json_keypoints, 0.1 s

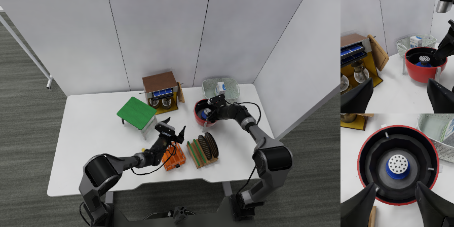R 413 -232 143, 49 21 -85, 39 -92 0, 56. L 348 -35 178, 81 -53 -25, -56 -82 -6, 77. Camera -97 25 1035, 51 -4 -86, -6 -100 0
{"right": {"points": [354.5, -256.7, 244.6, 398.5, -197.3, 142.8, 428.1, -266.8, 143.1]}, "left": {"points": [251.5, 28.6, 208.1, 321.2, -75.2, 175.2, 375.6, 4.5, 180.9]}}

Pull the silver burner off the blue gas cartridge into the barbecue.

{"right": {"points": [364.8, -257.2, 247.5, 411.8, -196.4, 147.7, 441.7, -266.6, 148.2]}, "left": {"points": [251.5, 28.6, 208.2, 321.0, -75.6, 175.2, 375.9, 4.8, 181.1]}}
